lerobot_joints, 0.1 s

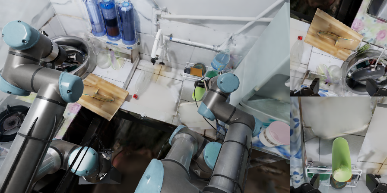R joints 53 -130 146 -135 -78 -21, 371 -330 216, 52 -12 -85, 21 98 -1, 87. L joints 71 -126 112 -103 -81 -15, 378 348 421, 47 1 -88, 2 100 3, 88. Camera -136 36 986, 51 -3 -86, -4 -100 1
{"right_j1.pos": 53.2, "right_j2.pos": -129.9, "right_j3.pos": 145.6, "right_j4.pos": -135.3, "right_j5.pos": -77.6, "right_j6.pos": -21.3, "right_grip.pos": 99, "left_j1.pos": 71.3, "left_j2.pos": -125.8, "left_j3.pos": 112.2, "left_j4.pos": -103.2, "left_j5.pos": -80.8, "left_j6.pos": -14.6, "left_grip.pos": 100}

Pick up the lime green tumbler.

{"right_j1.pos": 54.5, "right_j2.pos": -125.9, "right_j3.pos": 146.7, "right_j4.pos": -140.6, "right_j5.pos": -78.2, "right_j6.pos": -20.2, "right_grip.pos": 99, "left_j1.pos": 71.3, "left_j2.pos": -125.8, "left_j3.pos": 112.2, "left_j4.pos": -103.2, "left_j5.pos": -80.8, "left_j6.pos": -14.6, "left_grip.pos": 100}
